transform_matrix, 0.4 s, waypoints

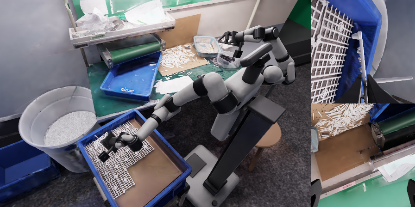R 278 -251 403, 79 0 -61, 29 88 37, 90. L 363 609 79, 76 41 -50, 46 20 86, 6. Camera -212 714 983, 50 -43 -75, -65 -76 0
right matrix: -0.541 0.288 0.790 0.278 0.468 0.884 -0.002 -0.251 -0.699 0.369 -0.613 0.403; gripper: 0.090
left matrix: -0.455 0.463 0.761 0.363 0.890 0.198 0.411 0.609 0.039 0.864 -0.502 0.079; gripper: 0.006

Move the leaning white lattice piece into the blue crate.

right gripper: 0.089
left matrix: -0.486 0.445 0.752 0.355 0.874 0.254 0.414 0.616 -0.007 0.859 -0.512 0.071; gripper: 0.000
